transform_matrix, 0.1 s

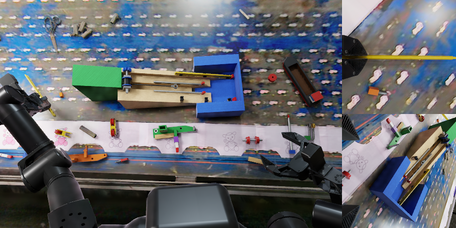R 269 -282 203, 55 54 -64, 70 -71 0, 103. L 451 629 49, 20 16 -97, 64 -77 0, 5. Camera 153 -7 1102, 24 7 -97, 1 -100 -7
right matrix: 0.456 0.702 0.547 0.269 0.451 -0.712 0.539 -0.282 0.768 0.001 -0.641 0.203; gripper: 0.103
left matrix: 0.743 0.638 0.202 0.451 0.617 -0.770 0.162 0.629 0.259 0.005 -0.966 0.049; gripper: 0.005

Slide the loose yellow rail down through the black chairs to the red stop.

right matrix: 0.455 0.703 0.546 0.269 0.451 -0.711 0.540 -0.282 0.768 0.001 -0.640 0.203
left matrix: 0.745 0.637 0.199 0.449 0.614 -0.771 0.170 0.632 0.262 -0.004 -0.965 0.052; gripper: 0.000
